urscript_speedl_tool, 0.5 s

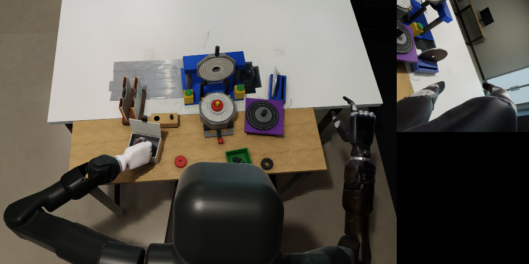R 447 924 487, -42 26 87, 32 -86 41, 52, tips -19 75 184, -19 140 191, -27 87 128, -44 92 126, -64 97 121. L -195 1115 418, -21 67 71, 97 24 6, 20, tips -2 104 163, -4 150 168, 13 111 115, 30 104 112, 46 110 111. Camera 1180, 1 92 40, 100 -1 0

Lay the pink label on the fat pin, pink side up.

speedl(in_tool([0.000, -0.003, 0.001, 0.00, -0.01, 0.00]), a=5) # right
rq_move(110) # right
set_thumb([0.000, 0.000, 0.000]) # right
set_index([0.000, 0.000, 0.000]) # right
set_middle([0.000, 0.000, 0.000]) # right
set_ring([0.000, 0.000, 0.000]) # right
set_little([0.000, 0.000, 0.000]) # right
speedl(in_tool([0.001, 0.000, 0.038, 0.00, 0.00, 0.00]), a=5) # left
rq_move(208) # left
set_thumb([0.000, 0.000, 0.000]) # left
set_index([0.000, 0.000, 0.000]) # left
set_middle([0.000, 0.000, 0.000]) # left
set_ring([0.000, 0.000, 0.000]) # left
set_little([0.000, 0.000, 0.000]) # left
